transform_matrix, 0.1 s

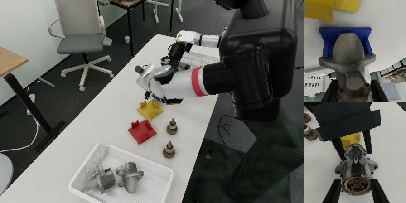R 392 -190 147, 16 66 -73, 97 -25 -1, 49. L 409 -116 127, 7 -66 -75, 99 -7 16, 52. Camera 41 691 913, 31 -61 -73, -89 -45 0
right matrix: 0.185 0.969 0.162 0.392 0.710 -0.246 0.660 -0.190 0.680 -0.007 -0.733 0.147; gripper: 0.049
left matrix: 0.154 0.985 0.073 0.409 0.750 -0.068 -0.658 -0.116 -0.643 0.156 -0.750 0.127; gripper: 0.052

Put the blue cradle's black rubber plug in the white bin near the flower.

right matrix: 0.139 0.981 0.133 0.398 0.717 -0.193 0.670 -0.178 0.683 0.002 -0.730 0.154; gripper: 0.048
left gripper: 0.010
